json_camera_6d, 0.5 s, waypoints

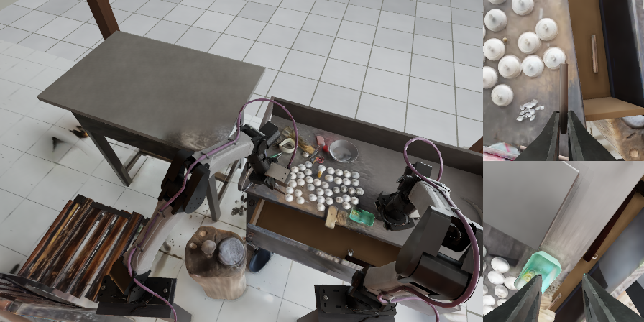R 448 185 850, 9 50 86, 15 85 -50, 37. L 105 84 945, 40 68 61, -49 73 -48, 7. Camera 881, 0 -57 -82
{"right": {"position": [0.448, 0.185, 0.850], "rotation": [0.985, -0.174, 0.000, 0.151, 0.851, -0.503], "gripper": 0.037}, "left": {"position": [0.105, 0.084, 0.945], "rotation": [0.772, 0.105, -0.626, -0.490, 0.726, -0.483], "gripper": 0.007}}

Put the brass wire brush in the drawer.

{"right": {"position": [0.367, 0.063, 0.925], "rotation": [0.499, -0.812, 0.304, 0.856, 0.405, -0.322], "gripper": 0.044}, "left": {"position": [0.109, 0.161, 0.896], "rotation": [0.919, 0.274, -0.285, -0.395, 0.680, -0.618], "gripper": 0.000}}
